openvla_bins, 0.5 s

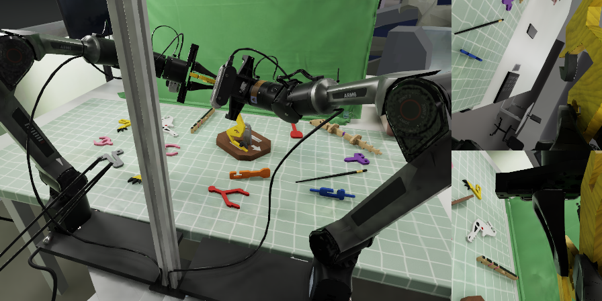R -14 -161 697, -62 -31 72, 28 -94 -17, 8. L -29 -173 736, 94 24 22, 28 -94 -17, 19. Camera 531, 0 -84 -54

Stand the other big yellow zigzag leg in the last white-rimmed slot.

128 128 128 128 128 128 0 111 124 124 127 128 128 53
